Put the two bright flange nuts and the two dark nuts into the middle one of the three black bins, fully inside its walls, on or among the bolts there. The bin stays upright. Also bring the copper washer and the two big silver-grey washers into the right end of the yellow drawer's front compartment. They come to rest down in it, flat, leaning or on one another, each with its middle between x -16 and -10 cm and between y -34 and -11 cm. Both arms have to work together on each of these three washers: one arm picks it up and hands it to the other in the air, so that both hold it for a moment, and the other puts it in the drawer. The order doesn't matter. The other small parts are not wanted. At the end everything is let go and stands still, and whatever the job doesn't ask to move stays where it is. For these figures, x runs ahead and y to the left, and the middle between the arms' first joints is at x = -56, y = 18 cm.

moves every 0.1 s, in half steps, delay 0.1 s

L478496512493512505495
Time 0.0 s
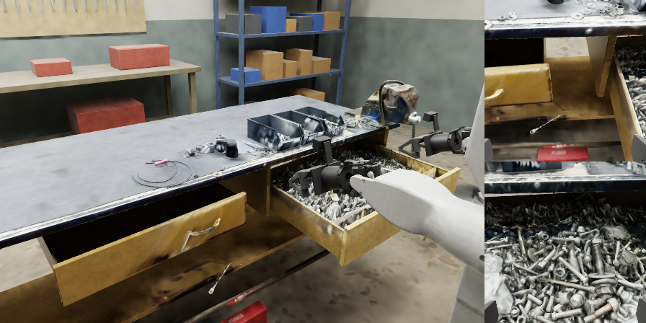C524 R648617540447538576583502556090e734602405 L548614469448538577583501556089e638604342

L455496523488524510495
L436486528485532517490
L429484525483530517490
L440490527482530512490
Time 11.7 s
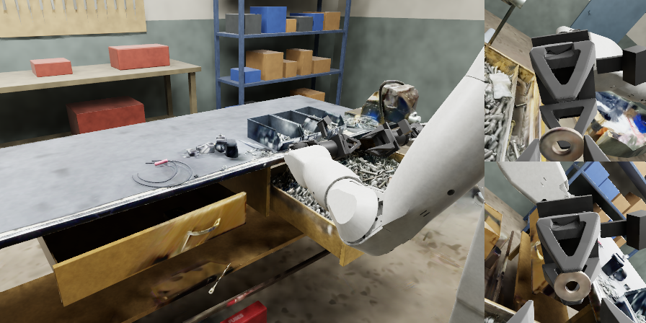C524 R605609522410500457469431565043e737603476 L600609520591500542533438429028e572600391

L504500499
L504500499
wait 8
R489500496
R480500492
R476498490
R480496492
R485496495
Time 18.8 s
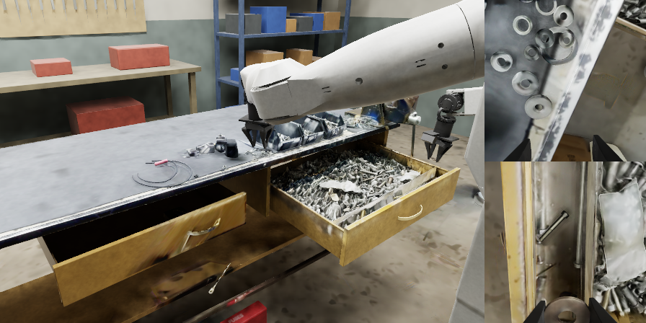C524 R686641560495600499441498580028e776565498 L519614524505600502584497446039e529549416

R503524504500504490500 L486510511496500511500
R497516505 L489508508497500507500
R497514507 L491506506
R499518504 L494508503
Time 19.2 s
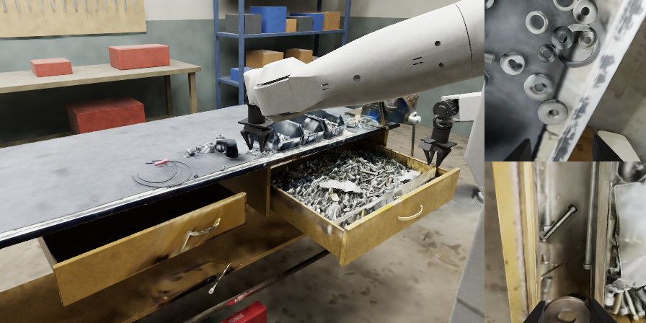C524 R687646560500600499442501582028e774568499 L518616525501600500584499446039e530549419

R496518501 L496510501
R496516499 L496512501
R498514500 L498514500
R498512500 L498514500
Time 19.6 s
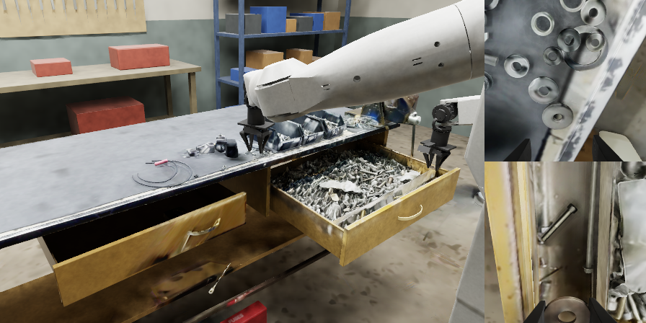C524 R687649560500600499442501582028e773569498 L518618525500600500584500446039e531550419

R498508500 L500508500e506514499
R498504500 Le506512497
hold
L500504498
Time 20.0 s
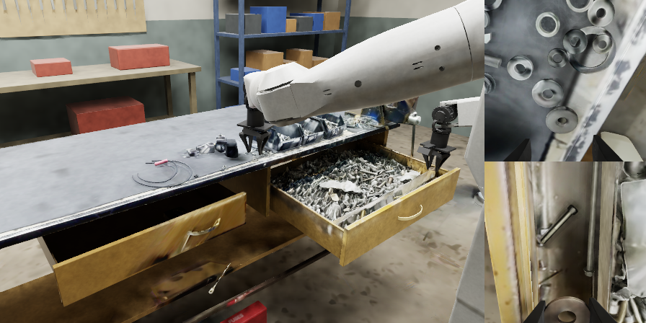C524 R687650560500600499442501582028e772570498 L517619526499600500584501446039e532551419

hold
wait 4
R498520500 L498510498
R498542498 L498522498
R497556496 L500532498
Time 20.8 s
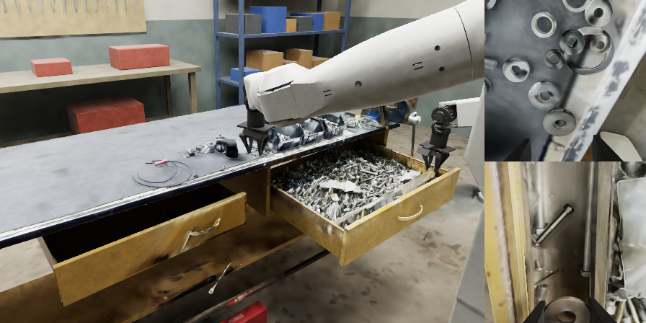C524 R687653561500600500442500582028e771572497 L517621525500600500584500446039e532552420

R499556492498502498500 L500532500
R497552496 L502526502
R498550500 L501516504
R498530500500500500514 L500508502502500500495
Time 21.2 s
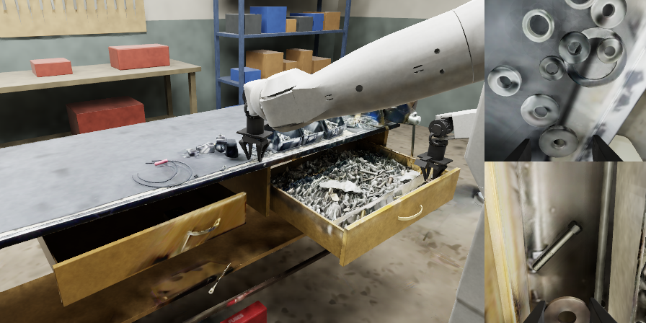C524 R687664560501600499443501582028e768576496 L517625525500600500584500446040e534554420

R500510500500500500505 L502508502502500500495
L502508500500500500490
L502506500500502500490
L502506500500502500490
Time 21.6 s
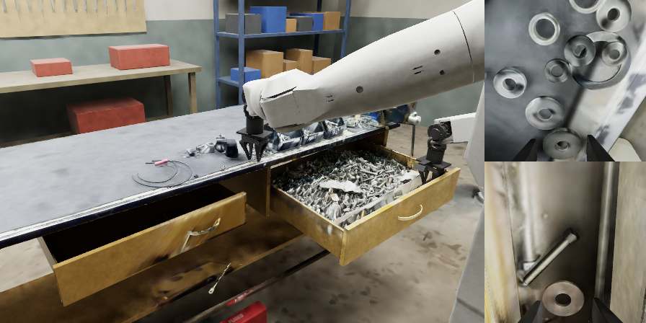C524 R687666560501600500443501582033e767577495 L517625526500600500584500446029e534554420

L502506498500500500490
L502506498500500500490
L502506498500500500490
L502506498500500500495
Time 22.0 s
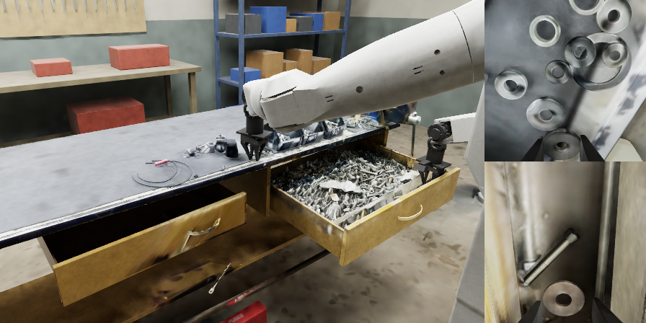C524 R687666560501600500443501582033e767577495 L517625526500600501584500446023e534554420

L502504498500500500495
R500450498 L502472498500500500495
R500402498 L502440498500500500505
R501420506 L498446500
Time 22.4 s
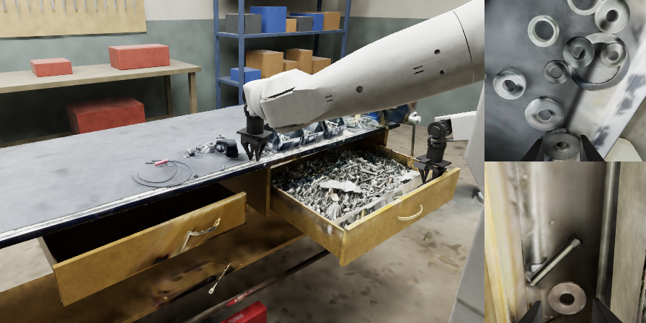C524 R685658557500600497442502582033e768576496 L519625524501600498584498446023e533554420

R509468515 L483456509
R506504501 L486472511
R500512490 L489484504
R501508496 L490488502
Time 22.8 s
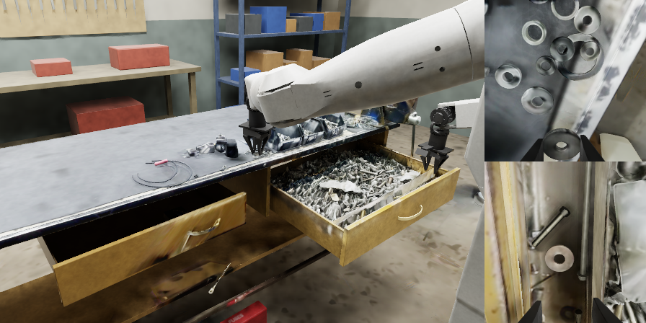C524 R686653560500600499442501581033e771571498 L519620526501600500584500445023e532552419

R502504500 L490488502
L492488501
L494492501
L496494503e504506501
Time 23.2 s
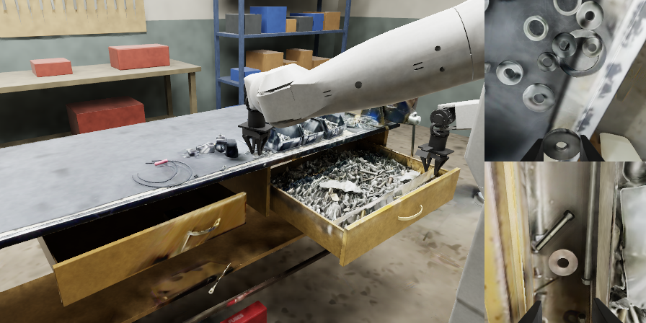C524 R686653560500600499442501582033e771572498 L518619525500600500584500445023e532552419

L498494502
L504500501
L506508497
L502504500
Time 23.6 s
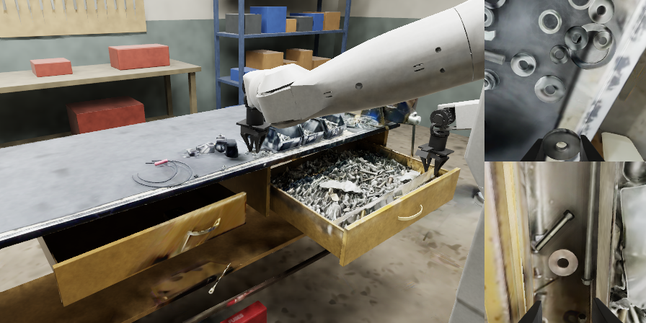C524 R686653560500600499442501582033e771572498 L517618525500600501584501446023e532552419

hold
hold
hold
hold
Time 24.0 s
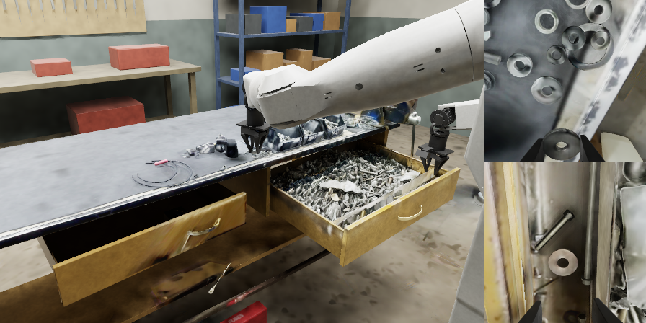C524 R686653560500600499442501582033e771571498 L517618525500600501584500446023e532552418

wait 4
R493472497499498506506 L515484493504500489500
R487446494498496513506 L532470486508498478500
R473434487496492523500 L545472481511498472500
R472436489497490529500 L543482478511498473500
R465448478496490531500 L551494476509498472500
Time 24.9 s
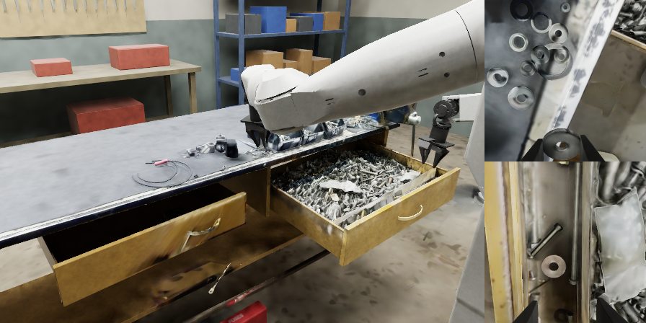C524 R680641560485599498441492580038e775569497 L525612524517598509584490447023e531554413

R460456469493488530500 L552502476509498472500
R455462466491488530500 L557502479509500472500
R449460469494488532500 L558500483511500472500
R446460471496490533500 L556500483511498473500
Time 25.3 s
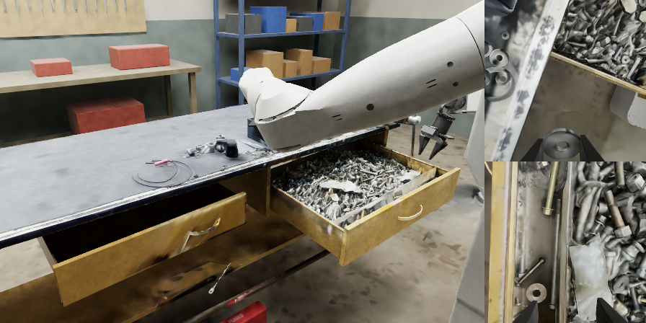C524 R673633556467594494438483576038e778567495 L535611521535593514581478446023e532559407

R441464466494488534500 L556502483511498473500
R440470464492488532500 L558506483509500472500
R438470465494490534500 L558506485509500472500
R437468467494490534500 L559504487511498473500
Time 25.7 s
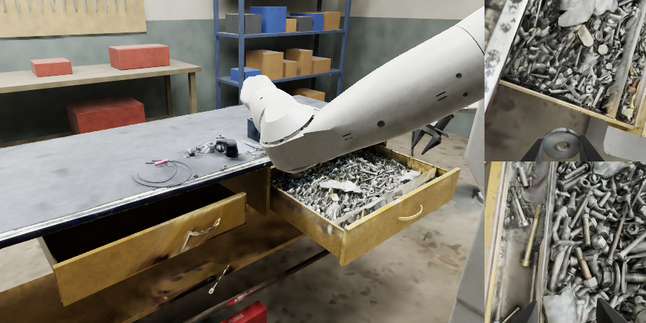C524 R661625550445582487438469572038e777571491 L547609519554581523576465445023e535567400

R437470467494490534500 L561504489511498473500
R435472467494490534500 L563506488511500472500
R435470467494490534500 L563508490511500472500
R435470469494490534500 L566506492511498472500
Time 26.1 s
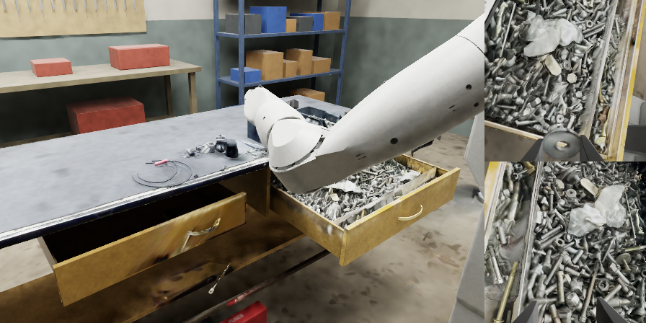C524 R650621544431569480440460569038e773577487 L556609517566569529570457443023e539574395

R434472474494490536500 L566504494511498472500e524532477
R432474472494490536500 L566506494511500472500e525530479
R432476472494490534500 L562504493509500472500
R432474472494490534500 L558502497511498472500
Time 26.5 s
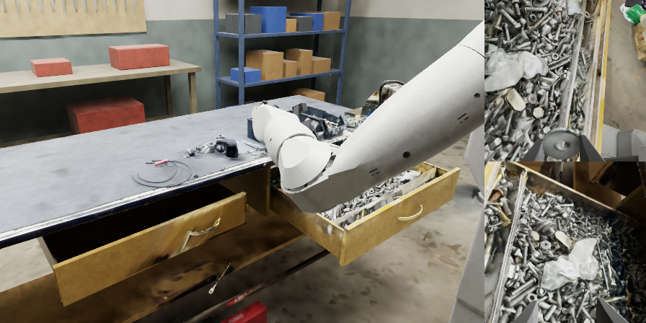C524 R636616537417548472447448567038e766585483 L569608517579550536560448440023e545582391

R432474474494490536500 L565504498511498472500
R432476472494490536500 L567508500511500472500
R432480472494490534500 L567506500511500472500
R432480472494490536500 L564502504511498472500
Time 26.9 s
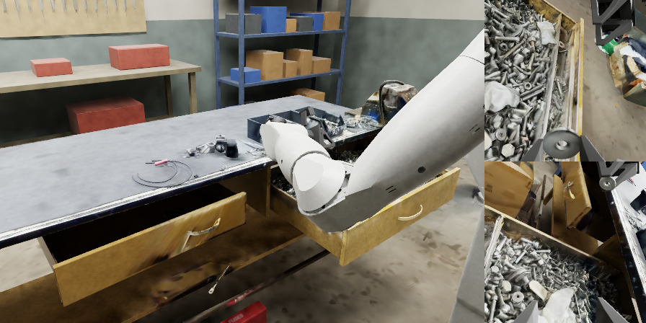C524 R624612531411527464455439565038e756593480 L581609517587531539550442435023e553589389

R432480474494492536500 L562500505511498472500
R457486486496494521500 L541504502507500482500e522516498
R463490485497494519500 L535504504505500485500e518512501
R463490485498494521500 L526500507505498485500
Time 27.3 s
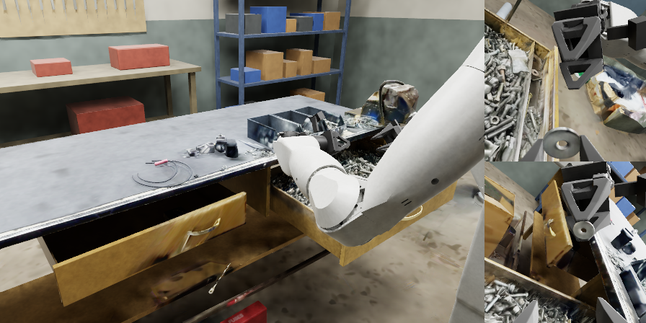C524 R614610526409509459463433565038e746599478 L592609517590515540540439432023e561594389

R463490489497496519500 L522496510507496484500
R469490487497496515500 L527502505506500489500
R475492488500498508500 L529506503502500491500
R479494496 L521502506502500491500
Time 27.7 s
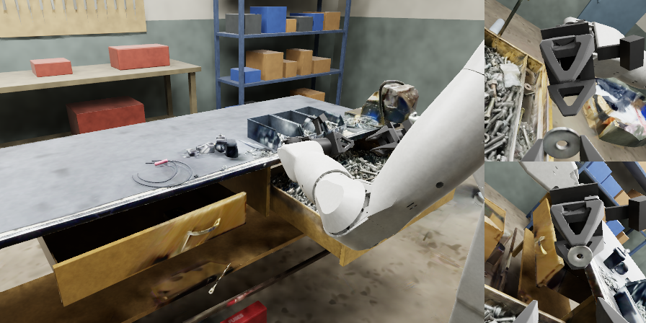C524 R608610524410500457469431566038e740602477 L596609518591506542537439430023e564597389

R481494495 L516500507503500493500
R483494495 L516500507
R483496495 L515498505501500496500
R484496493 L515500503501500494500
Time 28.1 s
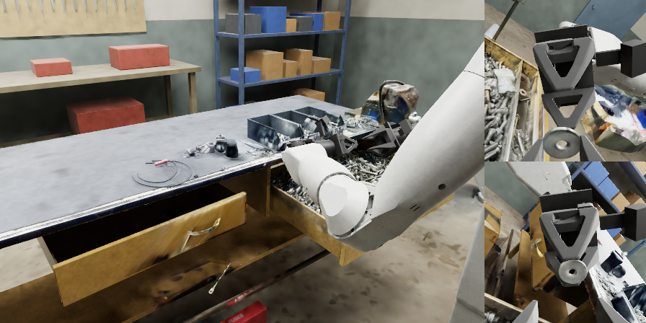C524 R606609523410500457469431565038e738603476 L598609519591503542535439429023e567598390

R485496495 L517500505503500493500
R489496496 L513500504
R493494497 L506498501
R496494501
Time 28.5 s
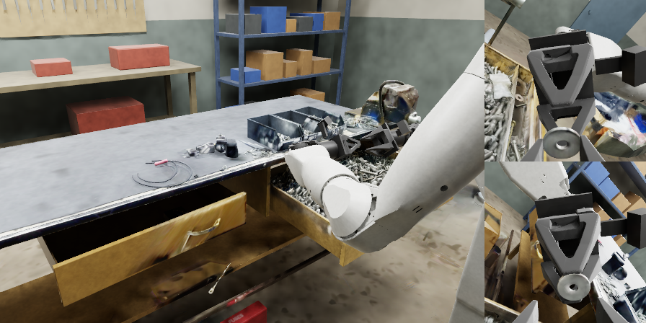C524 R604609522410500457469431565038e737603476 L600609520591500542534438429023e568599391

R498496500
R498496500
R498496502
hold
hold
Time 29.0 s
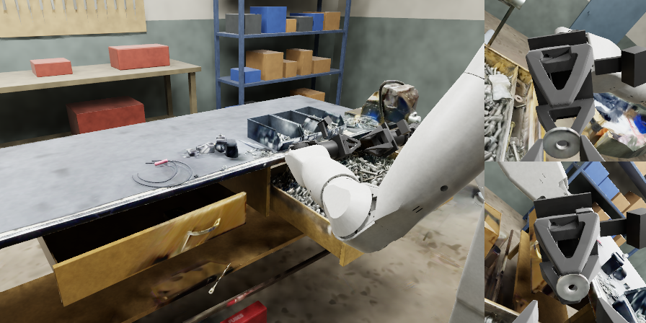C524 R604609523410500457469431565038e736603476 L600609520591500542533438429023e568599391

hold
hold
R491500496
R482498493
R480498492
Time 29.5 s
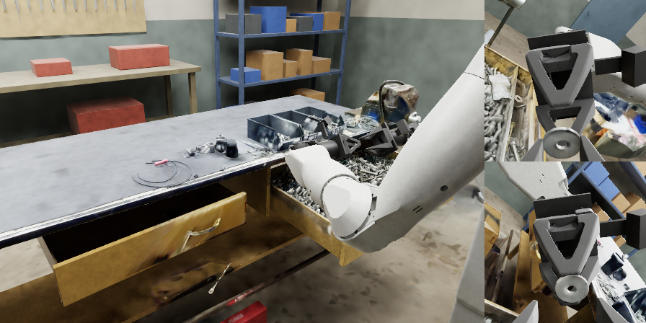C524 R603609522410500457469431565038e736603476 L600609520591500542533438429023e568599391

R482496493
R485498495
R485498497
R483498495
